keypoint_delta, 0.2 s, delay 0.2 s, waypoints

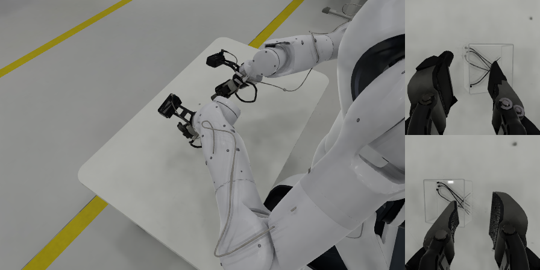R 51 694 679, -63 76 13, 54 32 78, 34. L -42 691 550, -33 76 56, 57 -31 76, 33. Camera 824, 0 81 59, 100 0 0

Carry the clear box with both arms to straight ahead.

R481501477515515501507503499 L510503519506515485506505493
